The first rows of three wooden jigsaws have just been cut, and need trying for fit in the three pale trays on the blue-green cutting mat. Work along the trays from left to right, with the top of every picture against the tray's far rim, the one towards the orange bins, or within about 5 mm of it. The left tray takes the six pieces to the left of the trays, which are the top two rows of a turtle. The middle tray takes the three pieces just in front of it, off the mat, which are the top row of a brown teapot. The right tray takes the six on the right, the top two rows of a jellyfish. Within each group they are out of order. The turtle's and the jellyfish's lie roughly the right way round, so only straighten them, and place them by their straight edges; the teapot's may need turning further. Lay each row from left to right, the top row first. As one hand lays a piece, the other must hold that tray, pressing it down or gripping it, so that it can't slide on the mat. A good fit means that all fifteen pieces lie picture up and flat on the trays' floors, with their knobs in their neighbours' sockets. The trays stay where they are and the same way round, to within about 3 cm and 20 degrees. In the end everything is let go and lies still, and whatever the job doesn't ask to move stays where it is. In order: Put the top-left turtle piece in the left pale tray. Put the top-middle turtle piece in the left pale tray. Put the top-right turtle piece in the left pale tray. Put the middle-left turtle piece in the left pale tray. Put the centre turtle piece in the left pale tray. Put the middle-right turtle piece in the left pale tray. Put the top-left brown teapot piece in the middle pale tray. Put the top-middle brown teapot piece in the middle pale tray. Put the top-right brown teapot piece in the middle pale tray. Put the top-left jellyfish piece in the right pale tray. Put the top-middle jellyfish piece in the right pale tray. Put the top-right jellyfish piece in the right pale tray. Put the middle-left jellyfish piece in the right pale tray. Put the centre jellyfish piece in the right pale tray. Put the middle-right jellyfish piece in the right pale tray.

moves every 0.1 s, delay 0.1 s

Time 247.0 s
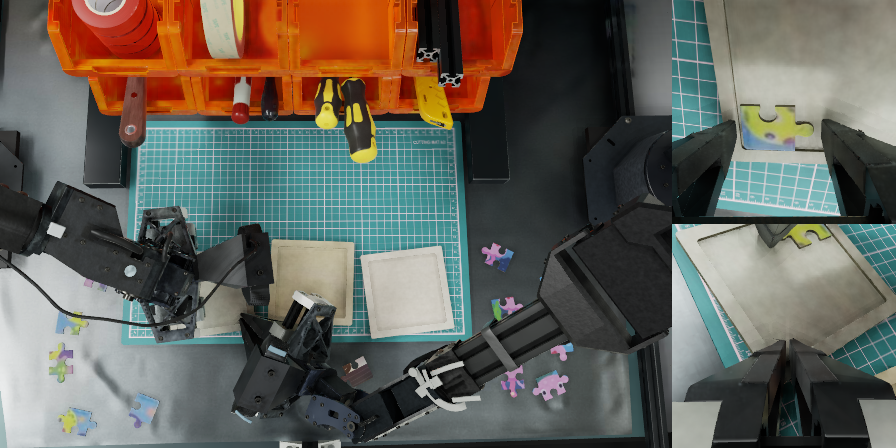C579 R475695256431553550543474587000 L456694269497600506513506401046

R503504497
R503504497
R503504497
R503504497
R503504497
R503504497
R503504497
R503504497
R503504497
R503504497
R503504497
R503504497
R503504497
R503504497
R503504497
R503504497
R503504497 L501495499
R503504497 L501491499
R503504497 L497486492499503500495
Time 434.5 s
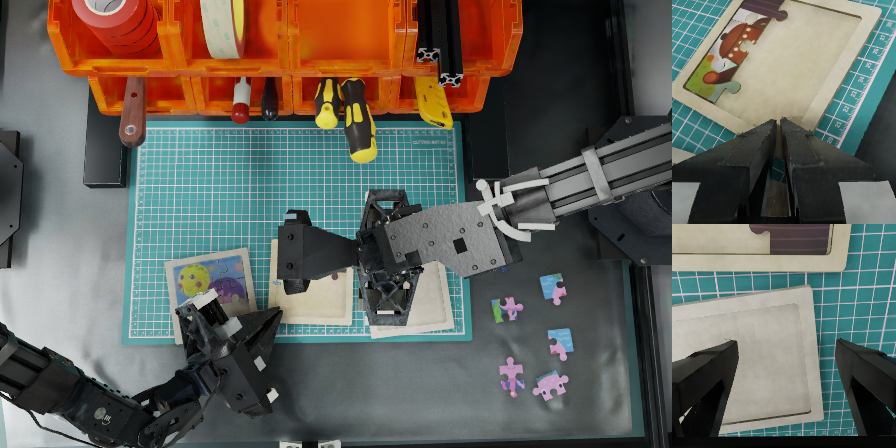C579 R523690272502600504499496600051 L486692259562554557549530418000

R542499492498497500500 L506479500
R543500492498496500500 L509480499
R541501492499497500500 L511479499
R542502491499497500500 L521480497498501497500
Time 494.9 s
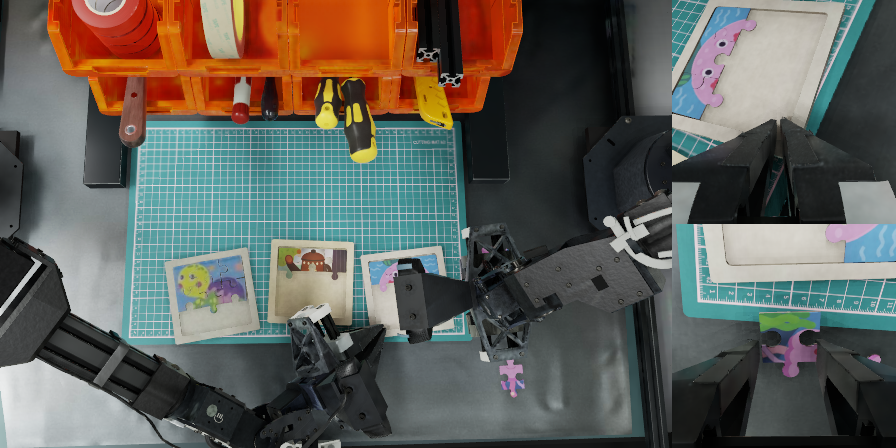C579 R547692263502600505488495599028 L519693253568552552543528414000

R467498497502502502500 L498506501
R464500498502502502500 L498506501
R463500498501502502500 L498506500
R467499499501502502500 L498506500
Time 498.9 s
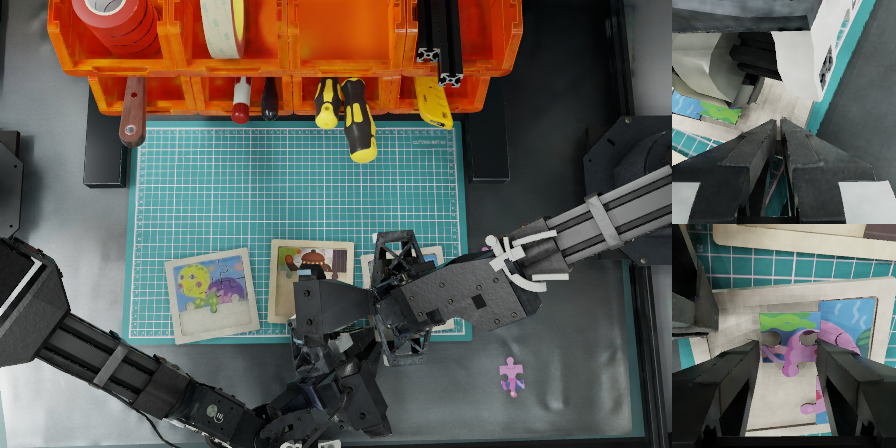C579 R523694263500600509491491599028 L519693253568552552543528414000

R500505500 L498506500
R500506501 L498505500
R501506501 L498506500
R501505501 L498506500
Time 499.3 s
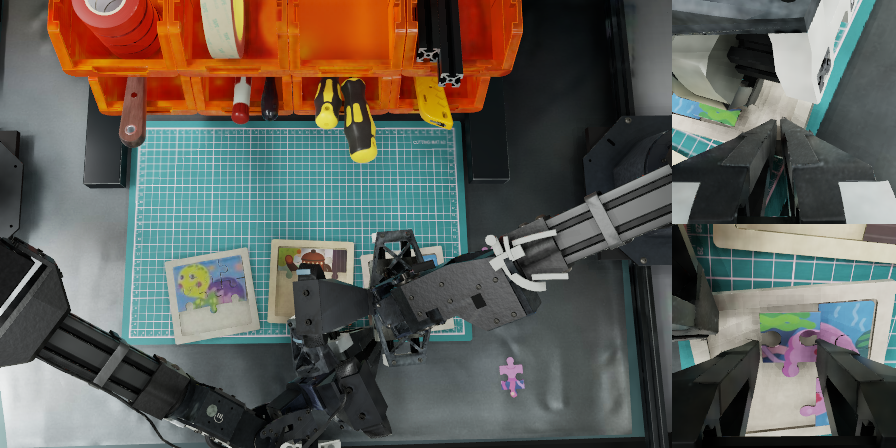C579 R523694263499600508491491599028 L519693253568552552543528414000

R501506501 L498506500
R502506501 L498505500
R501505501 L498506500
R501504501 L498505500
R501503500 L498506500
L498506500
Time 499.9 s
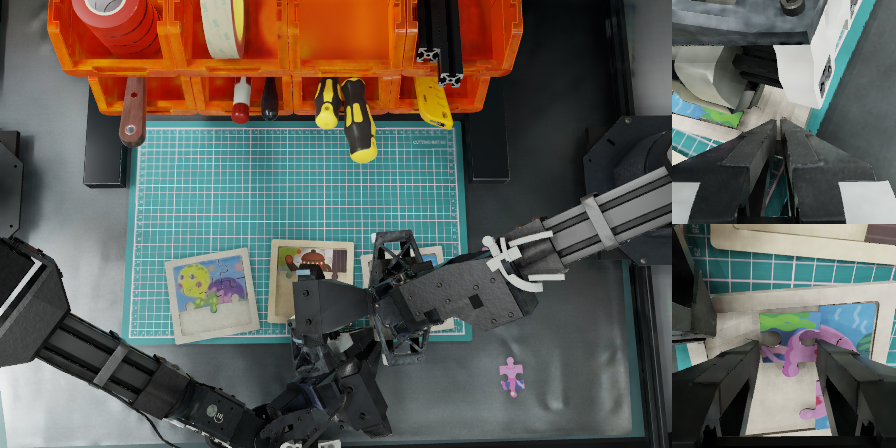C579 R523696264500600509491491599028 L519693253568552552543528414000

L498505500
L498506500
L498506500
L498505500
L498505500
R500498500 L498506500
R499497500 L498506500
R499497500 L498506500
R498498499 L498506500
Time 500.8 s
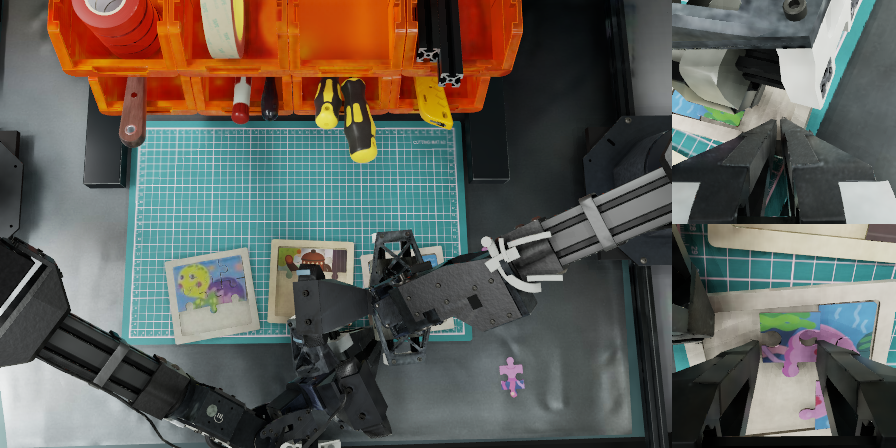C579 R524696264501600509491491599028 L519693253568552552543528414000

R498499499 L498505500
R498500499 L498506500
R498500499 L498506500
R498500499 L498506500
R498499499 L498505500
R498499499 L498505500
R498499499 L498506500
R498499499 L498506500
L498506500
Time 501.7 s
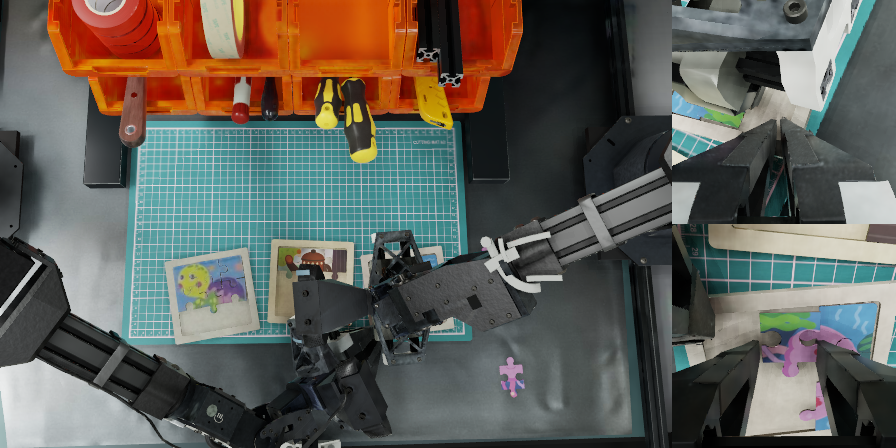C579 R523696264500600509491491599028 L519693253568552552543528414000

L498506500
L498505500
L498505500
L498505500
L498506500
L498506500
R500499500500500500514 L498506500
R500499500500500500509 L498506500
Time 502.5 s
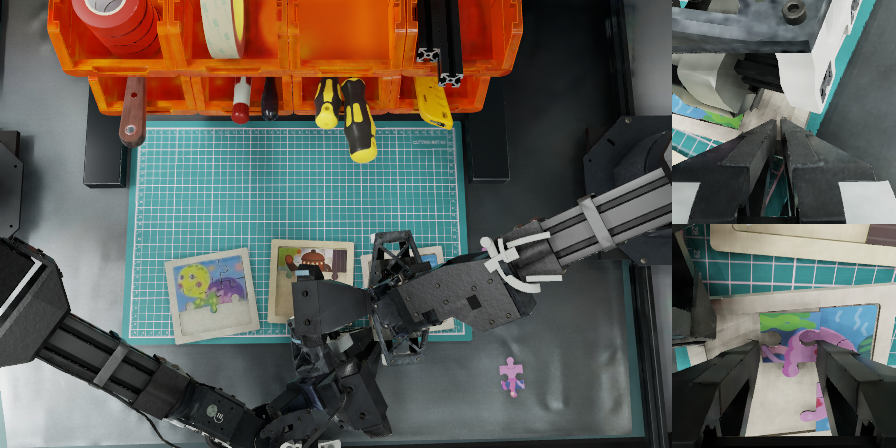C579 R523696263500600509491491599031 L519693253568552552543528414000

L498506500
L498506500
L498506500
L498505500
L498506500
L498506500
L498505500
L498506500
L498506500
L498506500
L498506500
L498505500
L498506500
L498505500
L498505500
L498506500
L498506501
R500496500 L498506501
R500492500 L498505500
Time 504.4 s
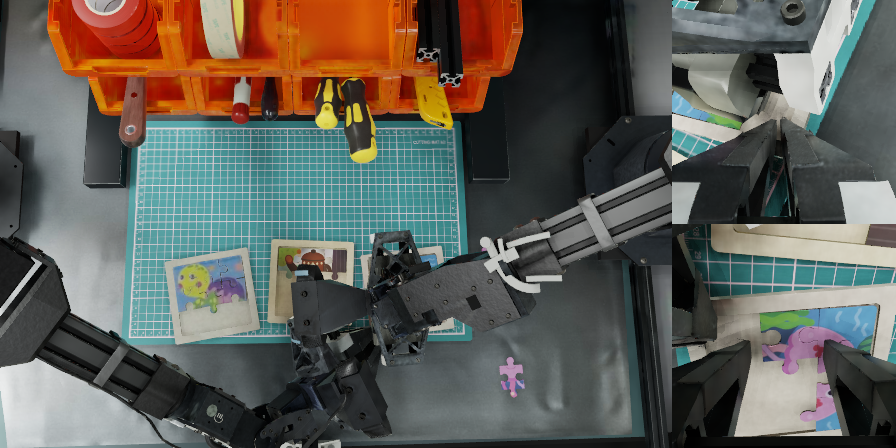C579 R523696264501600509491491599037 L519693253568552552543528414000

R509489500499501500504 L498506500
R518487499498501501500 L498505500
R529485497497502502500 L498506500
R537487495497501502500 L498505500
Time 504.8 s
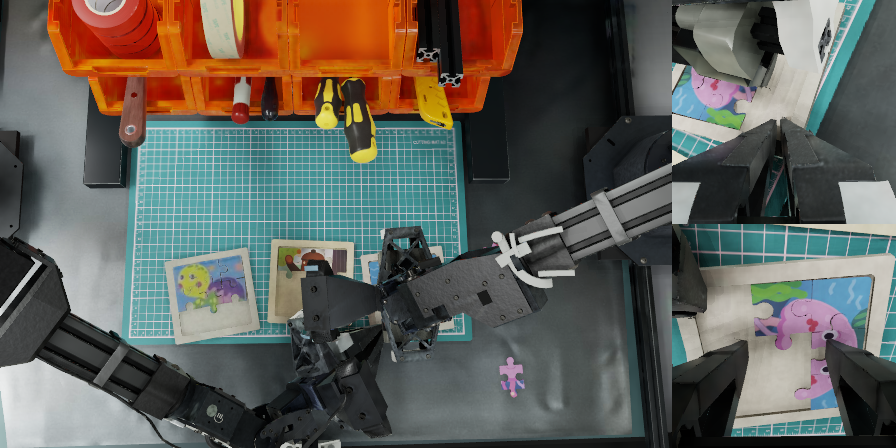C579 R529693265502600509492491599040 L519693253568552552543528414000

R537488492497500502500 L498506500
R538491490497500501500 L498505500
R540494488497501501500 L498505500
R538496488497501501500 L498506500
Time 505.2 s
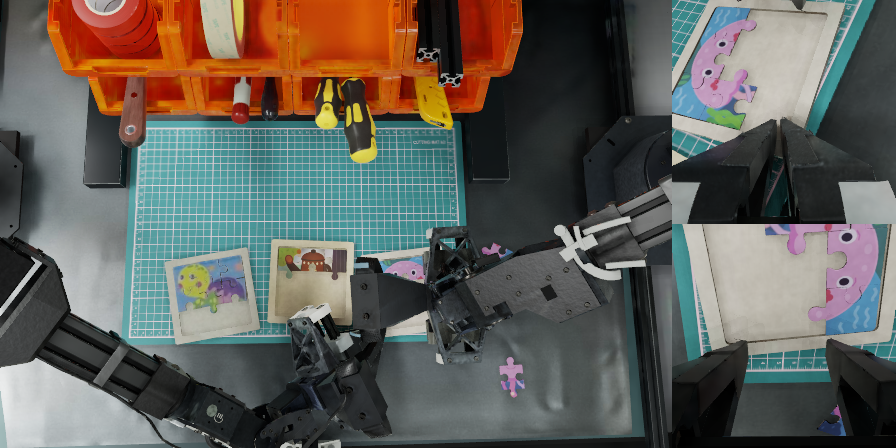C579 R542691263502600506494494600040 L519693253568552552543528414000

R537498483497500501500 L498506500
R537501480497500501500 L498506500
R535503479 L498505500
R530505474497500500500 L498506500
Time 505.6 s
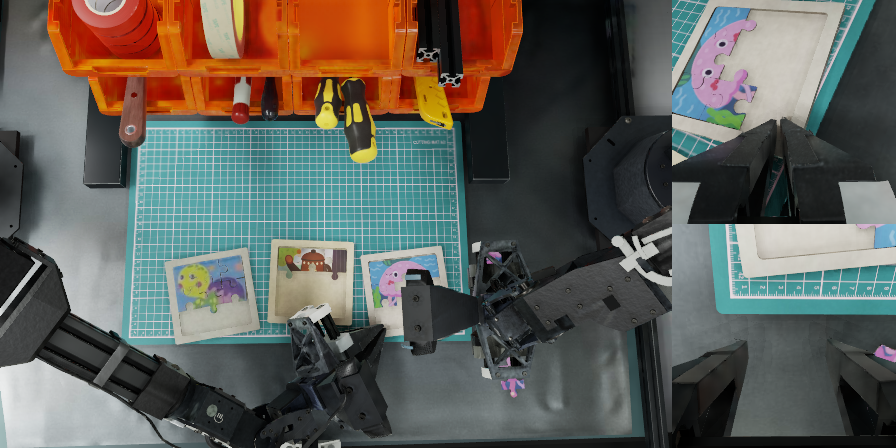C579 R555691257501600504495496600040 L519693253568552552543528414000

R526506471 L498506500
R523507470498501500500 L498506500
R517506479 L498506500
R511507482 L498506500
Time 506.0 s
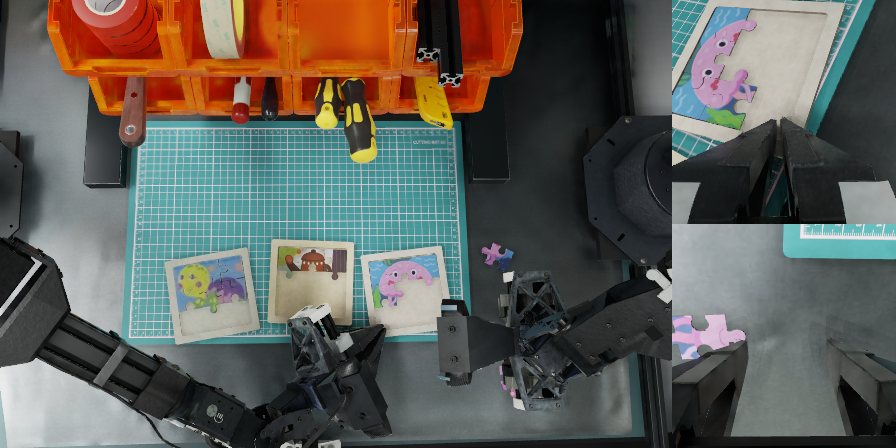C579 R562692248500600501496499600040 L519693253568552552543528414000

R507507483499500499500 L498506500
R505507481 L498505500
R503505481 L498506500
R502504484 L498506500
